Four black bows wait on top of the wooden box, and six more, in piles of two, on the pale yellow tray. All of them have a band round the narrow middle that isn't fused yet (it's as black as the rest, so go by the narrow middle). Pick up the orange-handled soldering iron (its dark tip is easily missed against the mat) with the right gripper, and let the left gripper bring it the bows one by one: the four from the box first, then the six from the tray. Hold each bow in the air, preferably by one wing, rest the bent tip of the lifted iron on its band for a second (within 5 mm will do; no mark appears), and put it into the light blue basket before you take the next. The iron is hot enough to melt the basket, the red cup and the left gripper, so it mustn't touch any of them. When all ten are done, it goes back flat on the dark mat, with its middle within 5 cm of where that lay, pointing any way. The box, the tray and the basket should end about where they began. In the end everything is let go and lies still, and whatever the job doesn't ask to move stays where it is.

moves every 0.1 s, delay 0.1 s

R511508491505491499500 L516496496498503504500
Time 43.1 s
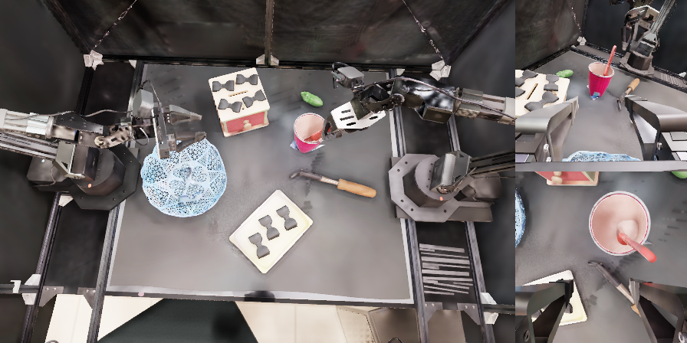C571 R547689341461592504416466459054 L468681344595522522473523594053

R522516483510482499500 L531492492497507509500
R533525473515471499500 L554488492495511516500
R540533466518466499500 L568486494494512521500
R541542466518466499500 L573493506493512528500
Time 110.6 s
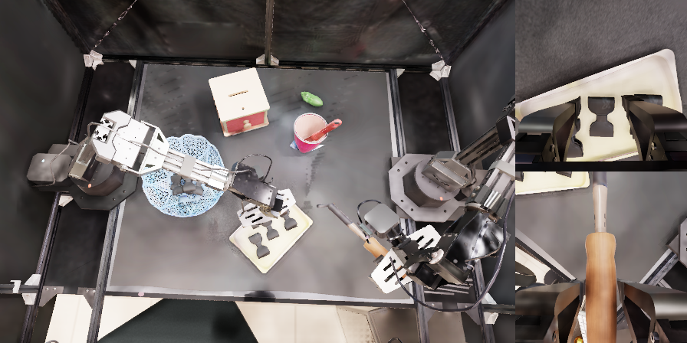C571 R568682265495599514422505438029 L506735297498600501409499460046

L503491496
L503491498
L503492499
L502495499
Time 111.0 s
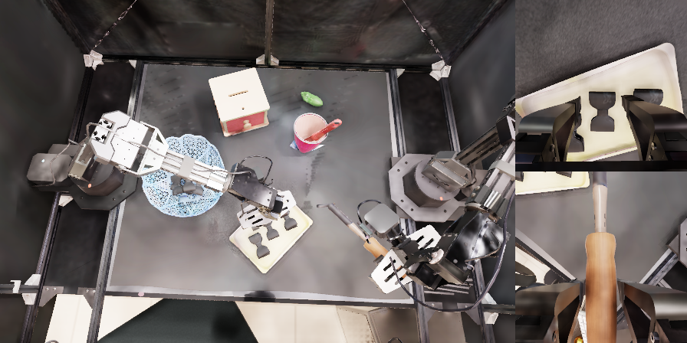C571 R568682265495599514422505438029 L506733296499600500409500460046

L501498500
hold
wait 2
L500509500
L500519500
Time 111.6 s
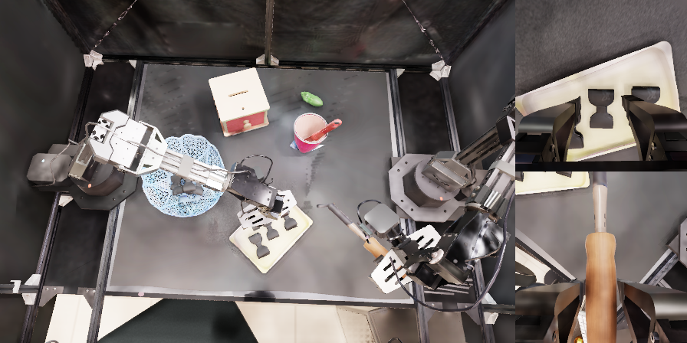C571 R568682265495599514422505438029 L507733295500600500409500460046

L499518500
L495517501
L493516502501500503500
L492516502501500504500
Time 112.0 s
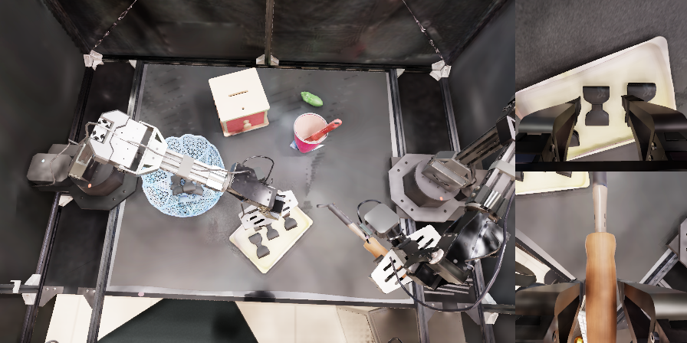C571 R568682265495599514422505438029 L508733295503600499409503459046

L493515502501500504500
L495511502
L497506501
L498503501
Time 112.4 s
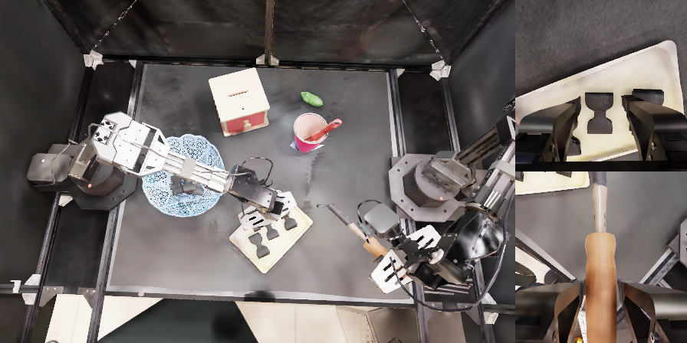C571 R568682265495599514422505438029 L507736295500600500409501460046

L498502501500500500470
L499501500500500500470
L500500500500500500481
L500499500500500500484
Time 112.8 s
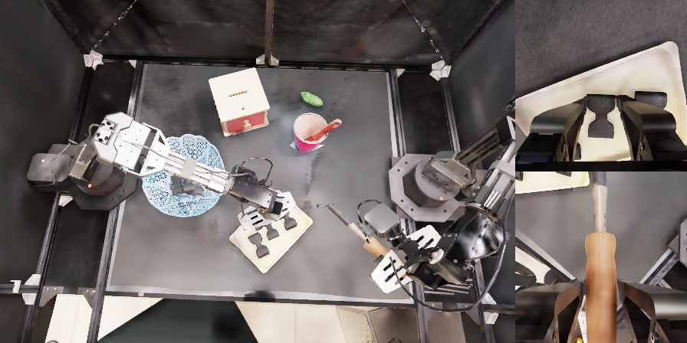C571 R568682265495599514422505438029 L506737296500600500409500460032

L500500500500500500484
L500500500500500500484
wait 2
L500487500
L500473500
R488504502 L501451501
R476508504 L506430501499500497490
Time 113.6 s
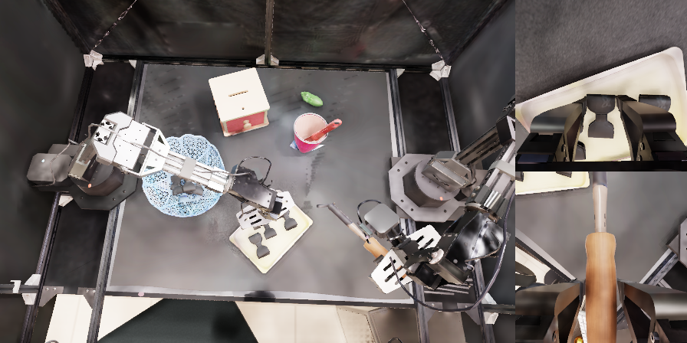C571 R568682265495599514422505438029 L504733296496600501409497460032

R461513507 L507431518499501496490
R451515509 L505442536499502496490
R449517511 L505462545499501496490
R450516511 L506474547499500496490
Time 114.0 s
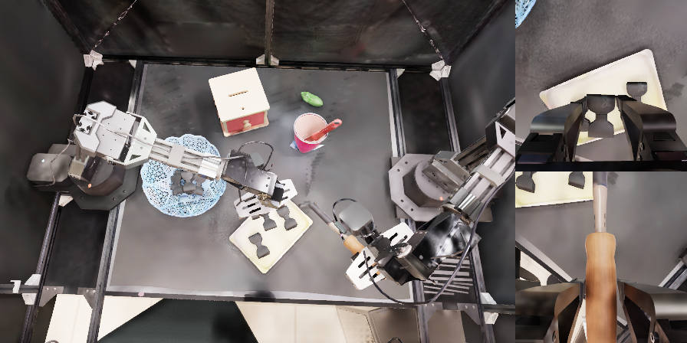C571 R553687267496599514422505438029 L505716304497600501407498462032

R459515514 L505484529500500497490
R468513516 L503489514
R479512513 L502490504
R487513508 L502490503
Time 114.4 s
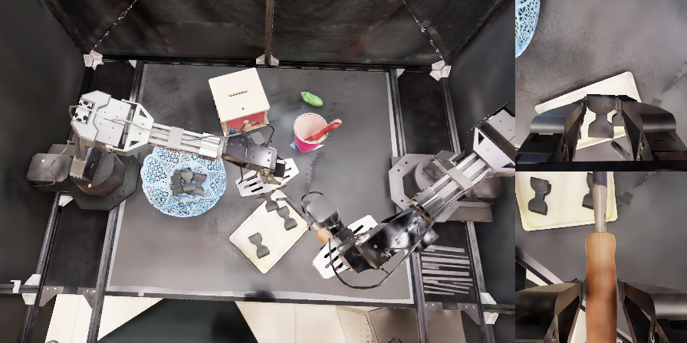C571 R542691272496599514422505438029 L505714311498600501408498461032

R493511505 L503490502
R498510503 L503490502
R501508504 L502493502
R502506504 L502494501
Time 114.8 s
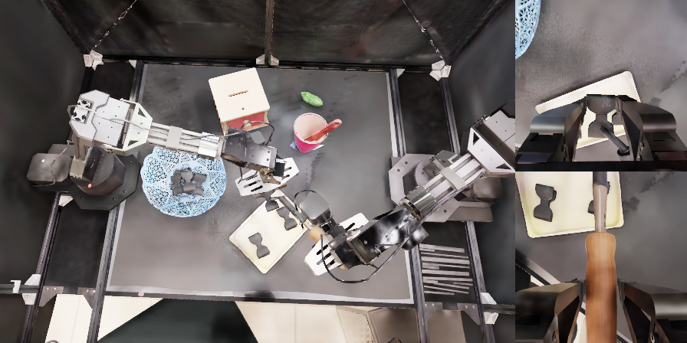C571 R540693272494599513422504438029 L506713311499600501408499462032

R502505504 L502496501
R502505504 L501498501
R502505504
R501504503
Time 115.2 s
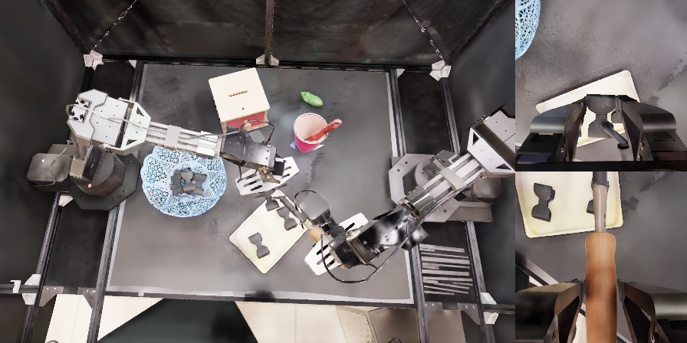C571 R540694273495599514422504438029 L506712311499600501407500462032

R500502502
R499501502
hold
hold
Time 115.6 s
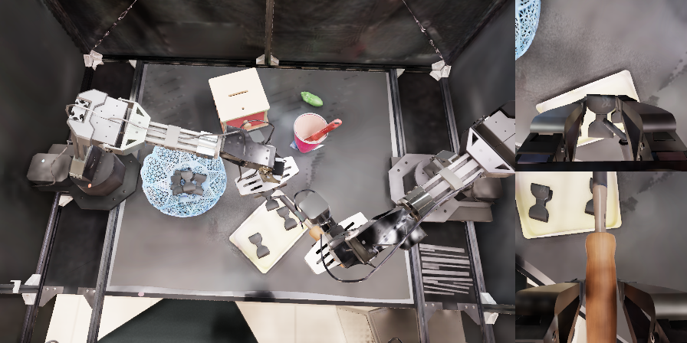C571 R540694273495599514422505438029 L506712311499600501407500462032

hold
hold
hold
hold
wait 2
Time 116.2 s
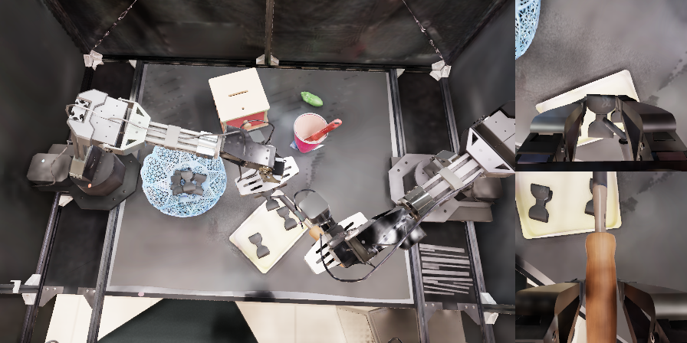C571 R540694273495599514422505438029 L506712311499600501407500462032

hold
hold
hold
hold
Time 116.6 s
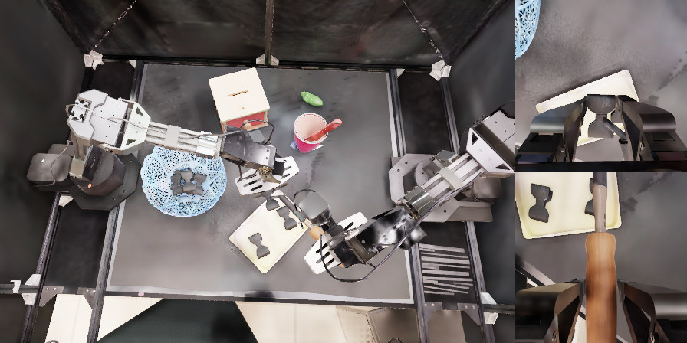C571 R540694273495599514422505438029 L506712311499600501407500462032

R509491493 L487500505500501500490
R517481486 L474499511500502500490
R532476481 L452498519500504500490
R542471479498499502490 L438499526500505501490
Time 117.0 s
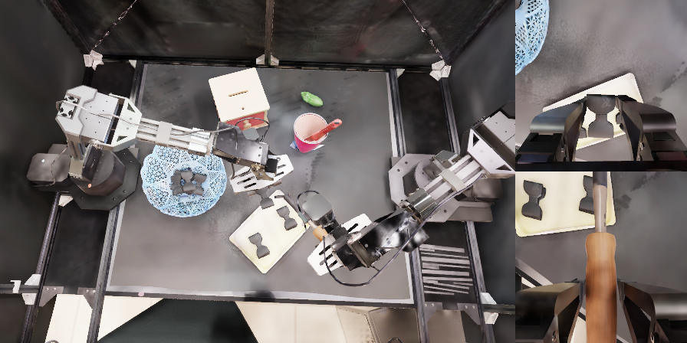C571 R545692271498599516421508439029 L498710314501600500406501465032

R548472483497498502490 L429500529500506501490
R550478488 L426502530500506502490
R550481491 L425504529500506502490
R550482491 L426505529500505502490
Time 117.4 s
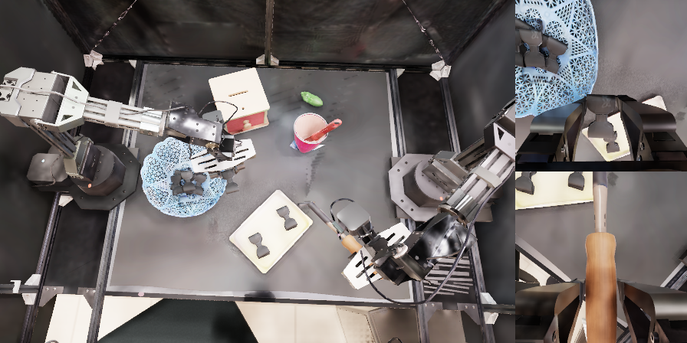C571 R561685266496599515422506438029 L474707324502600500404502473032

R544484493 L435521525501504503490
R537486494 L443536521501504503490
R522492497 L465552512500503504490
R511496499 L483560505500501504490
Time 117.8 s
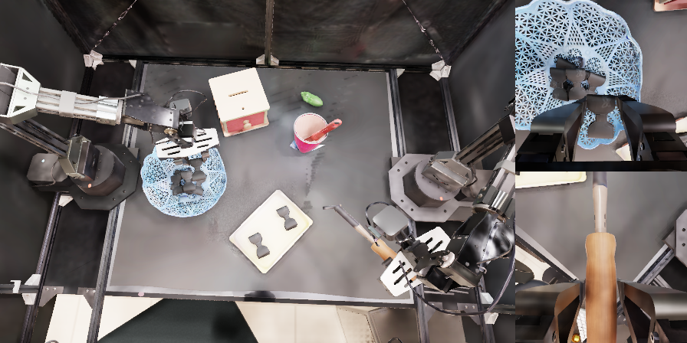C571 R573680263495599514422505437029 L456714332504600500402504479032

R504498500 L494559500500500504490
R503498500 L496555498500500505490
R503498500 L494538498500500505490
R503498500 L492523499500500505490
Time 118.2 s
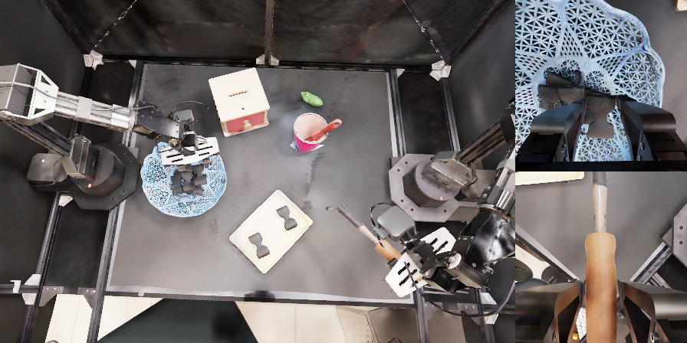C571 R574680263495599514422506437029 L458728333504600500402504479032

R503499500 L491515499500500505490
R502499500 L490513499500500505490
L490513499500500505490
L490513499500500505490
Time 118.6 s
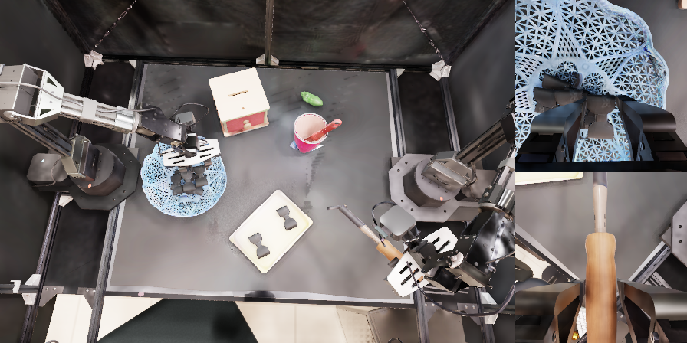C571 R575680263496599514422505437029 L457730333503600500402503479032

L493509499500500503490
L496505499
L498503499
hold
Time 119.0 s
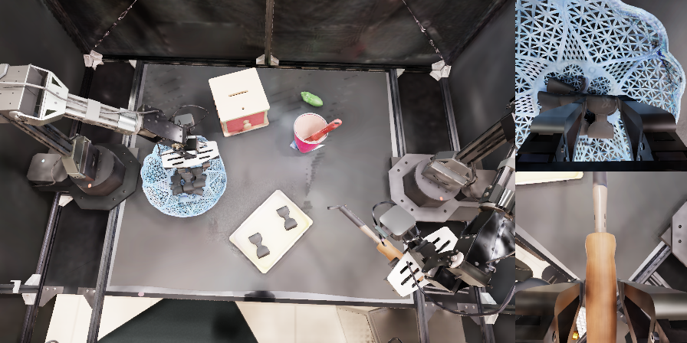C571 R575680263496599514422505437029 L455732333501600501402501479032

hold
hold
hold
L500500500500500500515
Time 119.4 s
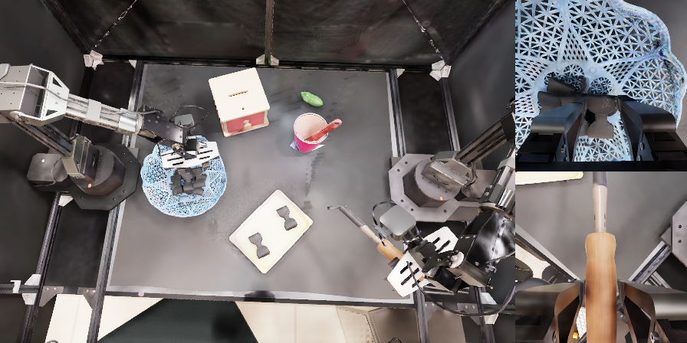C571 R575680263496599514422505437029 L455732332501600501402501479032

L500500500500500500515
L500500500500500500511
hold
hold
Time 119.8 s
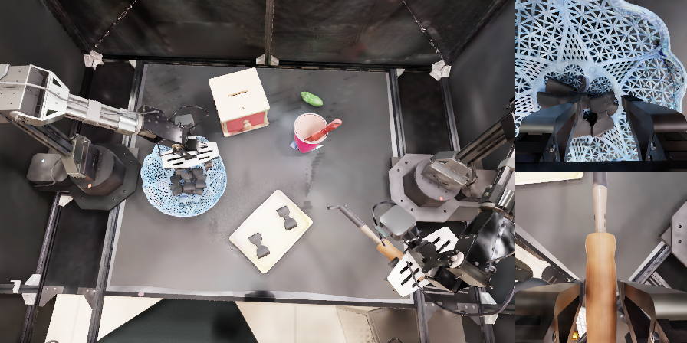C571 R575680263496599514422505437029 L455732332501600501402501479045

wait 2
L499484500
L499469500
L506448498
L513433497500499498500
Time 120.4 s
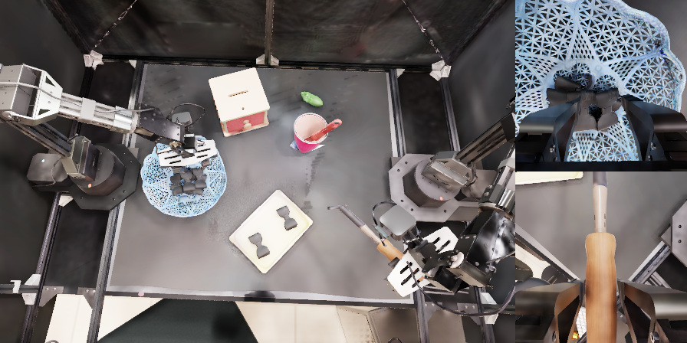C571 R575680263496599514422505437029 L454724332499600500402499478045

L533442488500496498500
L549457481500494498500
L562478473500493498500
L567491471500493499500
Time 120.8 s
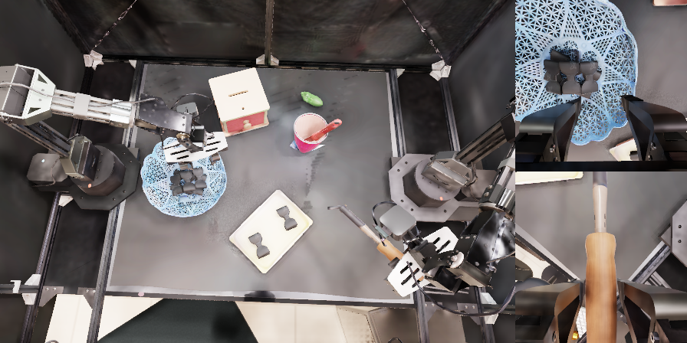C571 R575680263496599514422505437029 L468710326499600501404499471045

L570497470500492499500
L569498470500492498500
L569498470499492498500
L569497469499492498500
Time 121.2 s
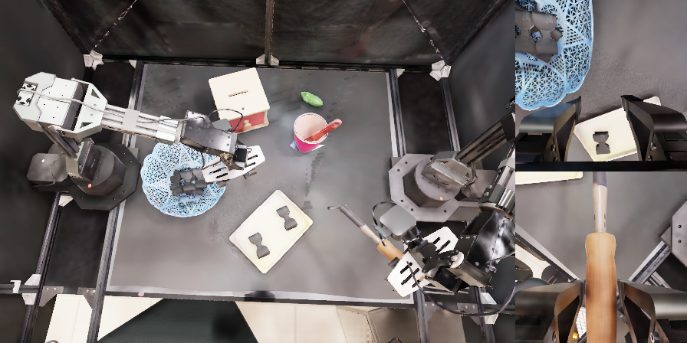C571 R575680263496599514422505437029 L491711315498600501408499461045

L567502471499492498500
L564506471499493498500
L551519478499495497500
L538532483500497497500
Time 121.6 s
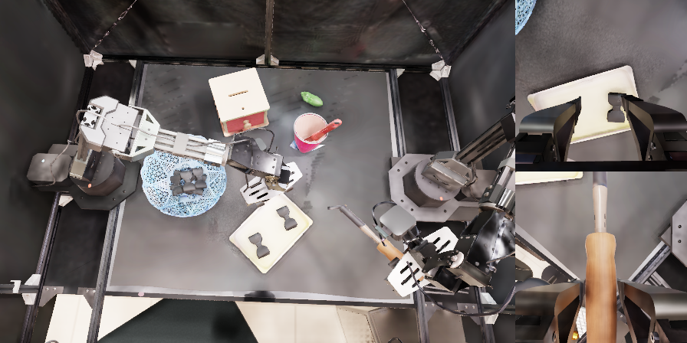C571 R575680263496599514422505437029 L512718305497600501412498453045

L525532489499499497500
L518528494499500497500
L512511496499500496500
L509496498499500496500
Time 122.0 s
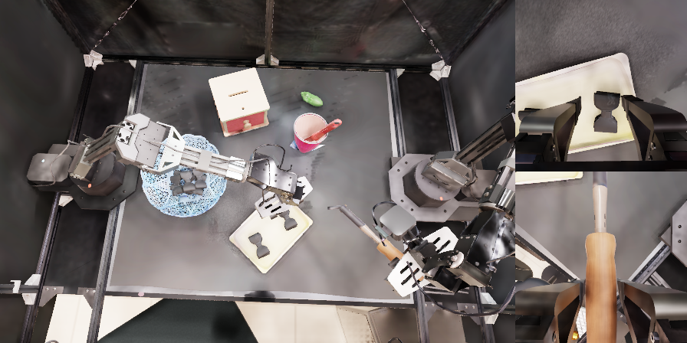C571 R575680263496599514422505437029 L517732303497600501412498452045

L507489498499500497500
L506488499499500497500
L506488499499500497500
L506487499499500497500
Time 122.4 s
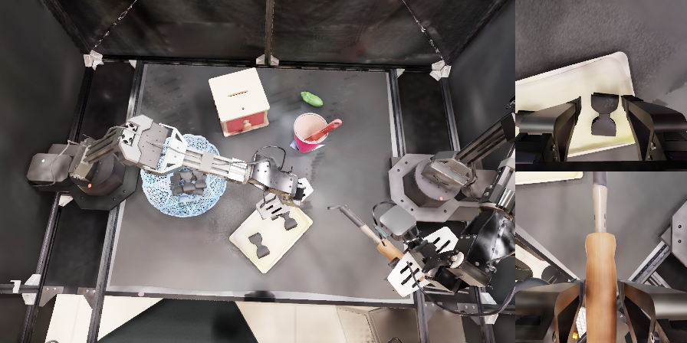C571 R575680263496599514422505437029 L517733303497600501412498452045

L506487499499500497500
L504490499
L502492500
L502492500
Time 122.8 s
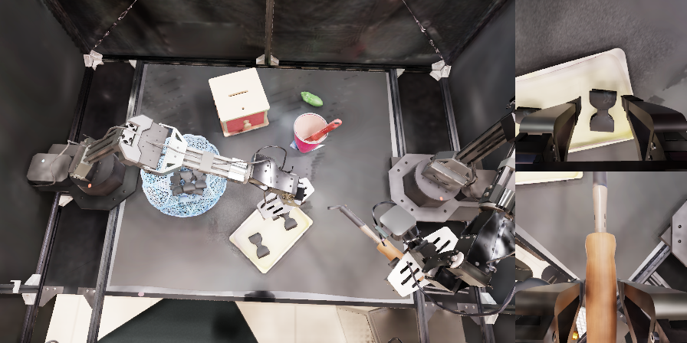C571 R575680263496599514422505437029 L518732302498600500412499452045

L502494501
L501496500
L501498501
hold
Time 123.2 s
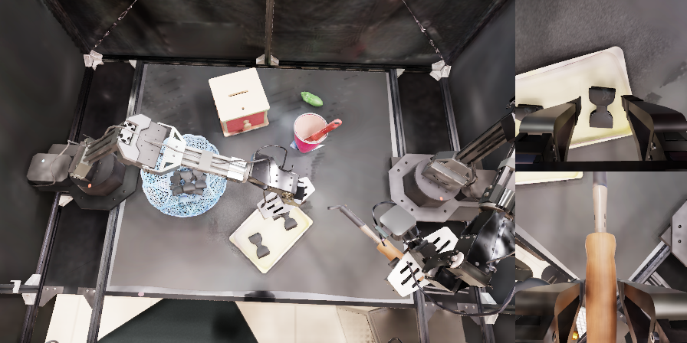C571 R575680263496599514422505437029 L518730302499600500412499452045

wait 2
L499510501
L499519501
L498517501
L496514501
